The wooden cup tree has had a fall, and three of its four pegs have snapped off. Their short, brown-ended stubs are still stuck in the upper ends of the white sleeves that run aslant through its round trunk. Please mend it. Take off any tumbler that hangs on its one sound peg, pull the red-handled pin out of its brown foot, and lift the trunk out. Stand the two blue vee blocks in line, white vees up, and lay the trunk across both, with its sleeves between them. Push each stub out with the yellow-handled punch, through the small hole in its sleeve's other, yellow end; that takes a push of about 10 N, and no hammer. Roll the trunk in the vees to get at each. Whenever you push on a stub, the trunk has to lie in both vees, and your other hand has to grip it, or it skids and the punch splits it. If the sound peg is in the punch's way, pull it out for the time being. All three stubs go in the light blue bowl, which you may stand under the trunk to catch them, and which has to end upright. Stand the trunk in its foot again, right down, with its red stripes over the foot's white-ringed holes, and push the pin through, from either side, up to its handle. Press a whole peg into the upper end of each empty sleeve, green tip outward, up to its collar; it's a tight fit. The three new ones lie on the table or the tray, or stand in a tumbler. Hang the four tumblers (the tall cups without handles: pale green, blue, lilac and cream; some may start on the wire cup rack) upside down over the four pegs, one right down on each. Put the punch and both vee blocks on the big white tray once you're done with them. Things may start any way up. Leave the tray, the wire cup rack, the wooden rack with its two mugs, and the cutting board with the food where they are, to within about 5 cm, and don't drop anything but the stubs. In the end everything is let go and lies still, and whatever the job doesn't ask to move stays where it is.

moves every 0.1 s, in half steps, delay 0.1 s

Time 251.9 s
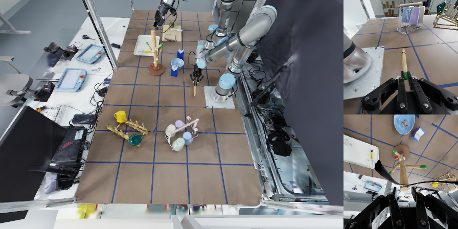C560 R469655526453587484532500405056 L558743460490569428401501514015

R488522492
R488524492
R488524494
R488524494
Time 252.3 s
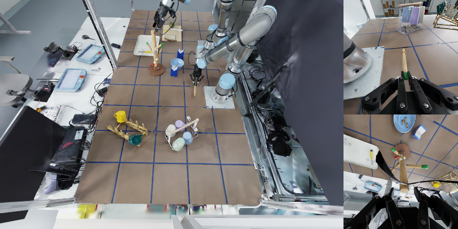C560 R468658525452586485532501405064 L558743460490569428401501514015

R488522494
R490520494
R492516496
R492514496
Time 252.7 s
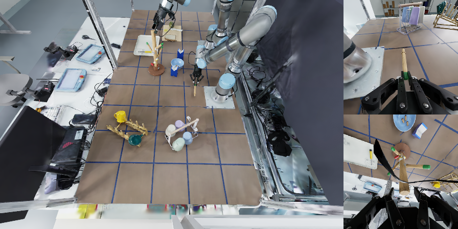C560 R466660525452586485532501405064 L558743460490569428401501514015

R492514498
R494512498
R494512498
R494512498
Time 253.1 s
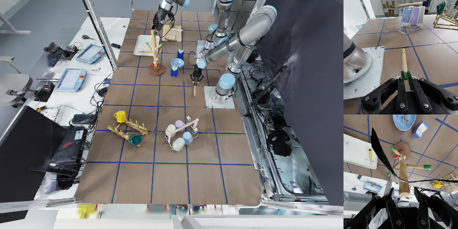C560 R465662524452586485532501405064 L558743460490569428401501514015

R494510498
R494510498
R494508498
R496508498
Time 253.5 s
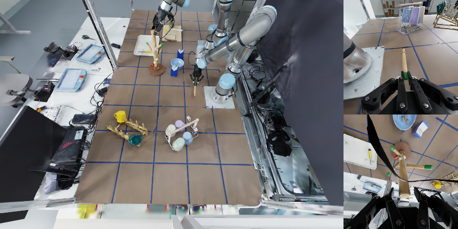C560 R465663524452586485532501405064 L558743460490569428401501514015

R496508500
R496508500
R496508500
R496508500
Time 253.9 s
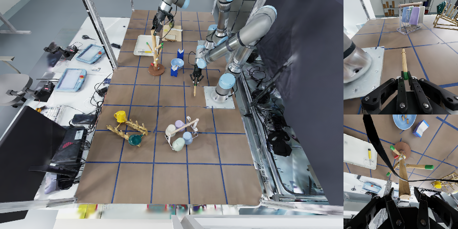C560 R464664524452586485532501405064 L558743460490569428401501514015

R496508498
R496506498
R496506498
R496504500500500500460
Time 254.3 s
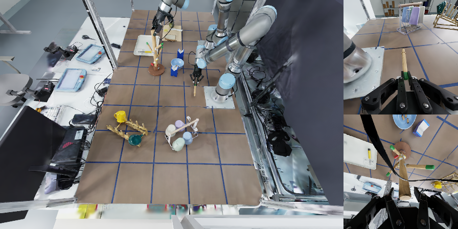C560 R464665524452586485532501405064 L558743460490569428401501514015

R498502500500500500460
R498502500500500500460
hold
R500500500500500500460
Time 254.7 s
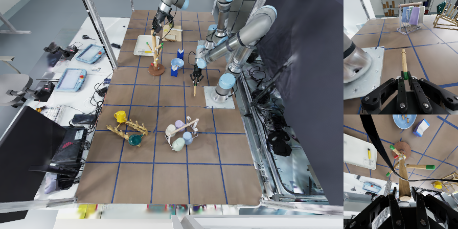C560 R464665524452586485532501405042 L558743460490569428401501514015

R500500500500500500465
R500500500500500500465
R500500500500500500465
hold
